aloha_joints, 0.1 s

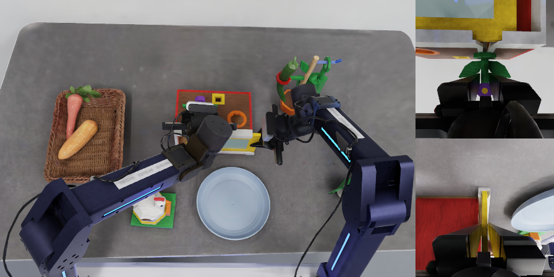R joints 6 113 82 -50 -40 -81, 376 -148 68, 1 65 -76, -100 1 0, 10. L joints -49 107 76 -2 -44 -25, 422 3 167, 90 1 -43, -1 100 -1, 13. Camera 11 10 865, 43 -3 -90, 0 -100 4
[-0.852, 1.873, 1.325, -0.029, -0.774, -0.432, 0.15, 0.101, 1.976, 1.424, -0.880, -0.706, -1.406, 0.11]

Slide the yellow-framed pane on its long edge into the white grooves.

[-0.852, 1.873, 1.325, -0.029, -0.774, -0.432, 0.00, 0.101, 1.980, 1.431, -0.878, -0.698, -1.407, 0.25]
